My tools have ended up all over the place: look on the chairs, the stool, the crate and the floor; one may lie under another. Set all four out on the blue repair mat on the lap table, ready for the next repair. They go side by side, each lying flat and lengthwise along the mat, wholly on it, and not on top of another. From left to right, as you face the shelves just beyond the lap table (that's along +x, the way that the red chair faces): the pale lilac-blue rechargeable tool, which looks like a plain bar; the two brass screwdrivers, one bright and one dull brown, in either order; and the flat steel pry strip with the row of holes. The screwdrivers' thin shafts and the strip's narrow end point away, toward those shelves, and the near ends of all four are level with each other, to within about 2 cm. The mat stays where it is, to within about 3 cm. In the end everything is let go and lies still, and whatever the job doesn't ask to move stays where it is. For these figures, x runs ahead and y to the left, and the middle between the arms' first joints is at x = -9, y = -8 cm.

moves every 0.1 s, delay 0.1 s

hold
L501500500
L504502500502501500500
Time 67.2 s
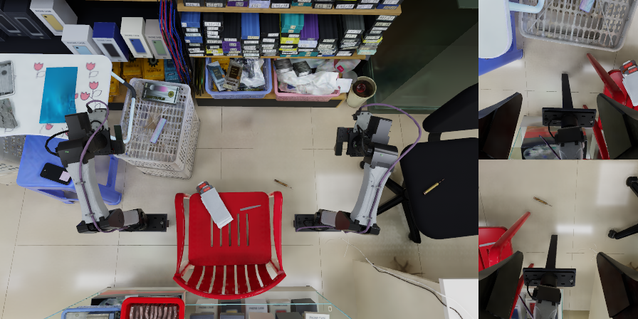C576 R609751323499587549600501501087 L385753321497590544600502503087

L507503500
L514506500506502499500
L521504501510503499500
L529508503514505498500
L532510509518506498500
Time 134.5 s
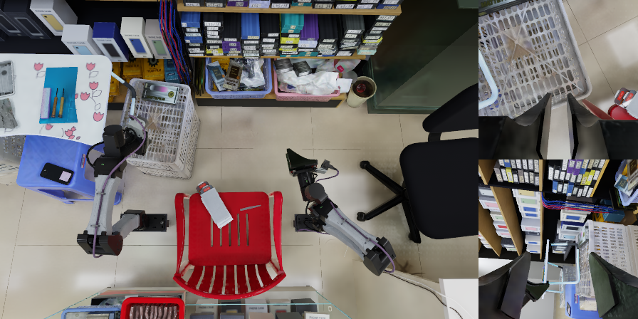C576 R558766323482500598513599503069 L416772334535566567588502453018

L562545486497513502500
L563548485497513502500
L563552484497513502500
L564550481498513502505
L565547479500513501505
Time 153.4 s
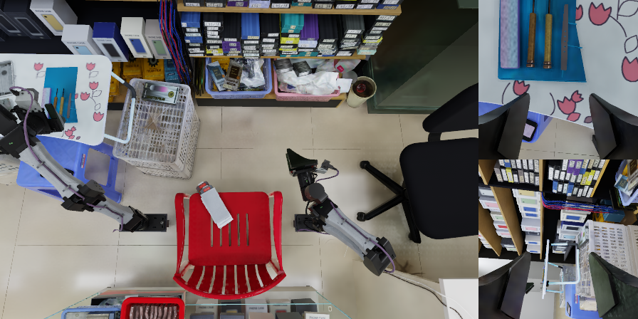C576 R558766323482500598513599503069 L332745346492566575600504507069

L507492494
L507491494
L506492495
L505493497
L503496498
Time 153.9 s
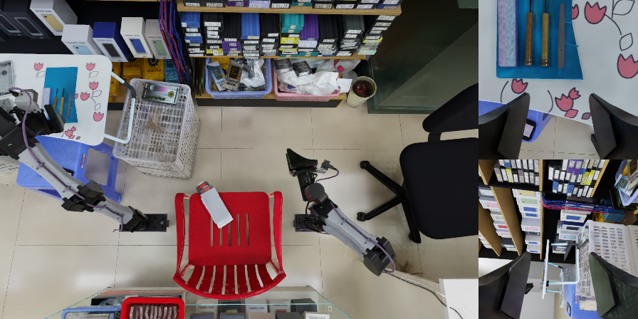C576 R558766323482500598513599503069 L333744345494565576600503506069

L502497499
L501498499
hold
hold
hold
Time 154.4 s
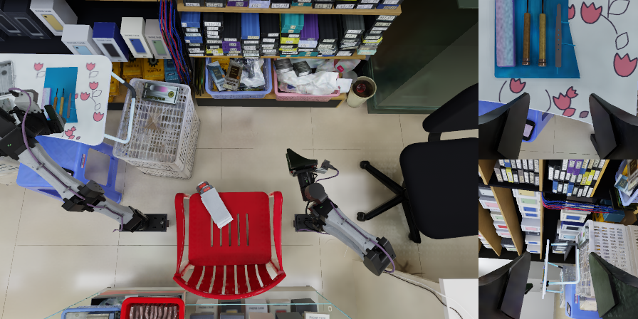C576 R558766323482500598513599503069 L334743344495565576600502505069

hold
hold
L499502500
L499502500
L499502501
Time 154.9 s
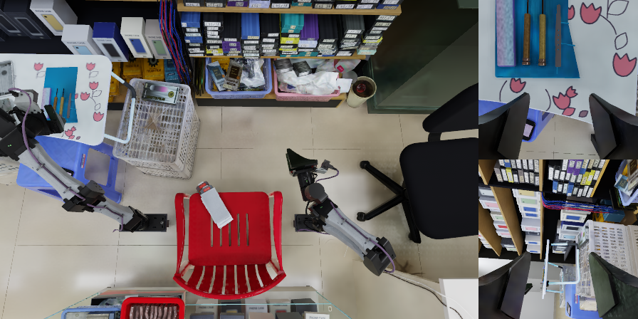C576 R558766323482500598513599503069 L334743344495564576600503505069

L499502501
L498503501
L498502501
L499502501
L499502501
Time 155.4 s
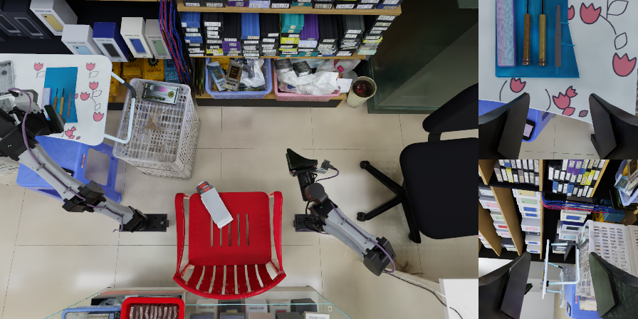C576 R558766323482500598513599503069 L334743344495564576600503505069

L499502501
L499502501
L499502501
L499502501
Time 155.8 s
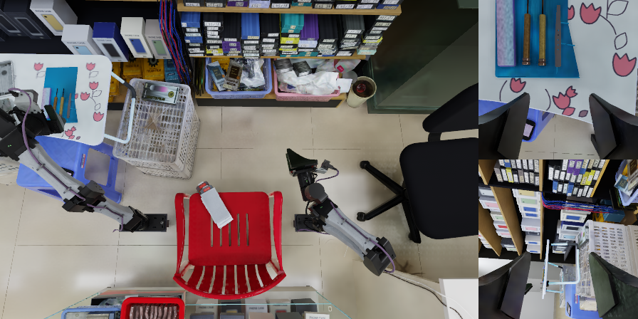C576 R558766323482500598513599503069 L334743344495564576600503505069

done
